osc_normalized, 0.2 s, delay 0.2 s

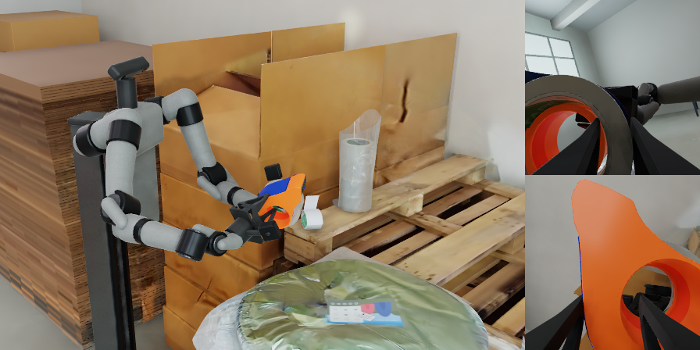R 529 -240 274, 36 86 37, 34 25 -91, 43. L 490 -155 254, -5 -88 48, -96 -10 -28, 24. Camera 1008 -1587 874, -32 88 -34, 94 35 0

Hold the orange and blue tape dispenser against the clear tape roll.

[0.001, 0.000, -0.010, -0.009, 0.005, -0.002, 1.00, 0.008, 0.033, 0.009, 0.000, 0.000, 0.000, -0.59]
